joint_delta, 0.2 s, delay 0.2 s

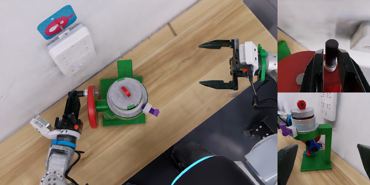R joints 11 -46 -18 -4 49 -7 63, 227 -205 246, 61 79 -5, 79 -61 -1, 79. L joints -36 16 20 35 -85 59 -2, 369 82 148, 72 -67 -18, 16 -10 98, 15. Camera 127 59 1050, 17 -12 -98, -60 -80 0

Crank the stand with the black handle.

R500500500500500500500501 L464496480554524485491485
